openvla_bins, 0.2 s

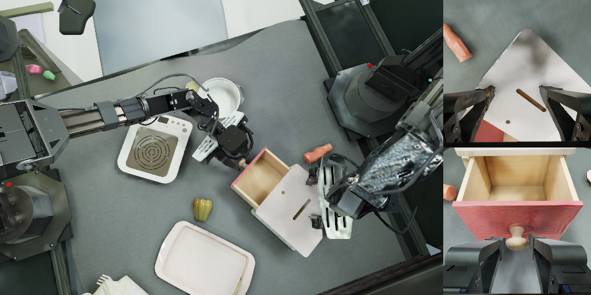R 48 36 705, 58 64 51, -67 73 -14, 25. L 199 114 623, -2 23 97, -1 97 -23, 58. Camera 756, -1 -21 -98

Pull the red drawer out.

124 125 129 128 128 128 0 128 128 128 128 128 128 227
